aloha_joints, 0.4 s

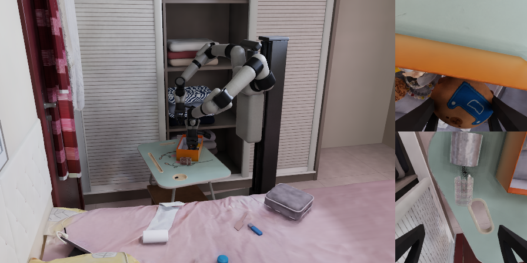R joints -77 75 -100 -96 -49 -38 -34, 284 -354 133, 0 -4 -100, 36 93 -4, 78. L joints -58 9 -92 -87 -46 -22 -61, 297 -94 43, 1 0 -100, 28 96 1, 47. Camera 927 1695 851, -33 -88 -34, -94 35 0
[-1.009, 0.152, -1.612, -1.512, -0.805, -0.386, -1.071, 0.52, -1.346, 1.303, -1.741, -1.681, -0.850, -0.668, -0.586, 0.86]

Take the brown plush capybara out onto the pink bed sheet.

[-1.116, 0.224, -1.575, -1.654, -0.697, -0.385, -1.129, 0.02, -1.346, 1.303, -1.741, -1.681, -0.850, -0.668, -0.586, 0.87]
